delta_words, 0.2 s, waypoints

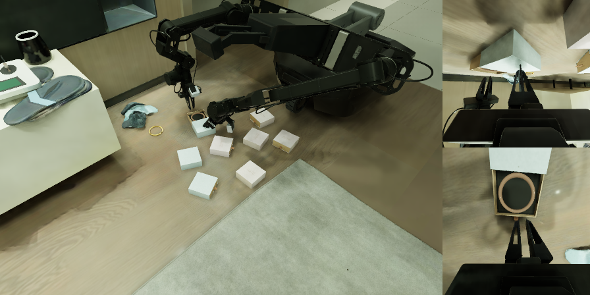R -156 892 1135, 13 95 -28, -89 -1 -45, 14. L -83 896 998, -62 76 20, -30 1 -96, 0. Camera 948, 0 73 69, 100 0 0

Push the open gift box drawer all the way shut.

R left 13 down 20 tipnear 1 cw 4 tipright 2 close 1 L right 2 down 14 tipaway 0
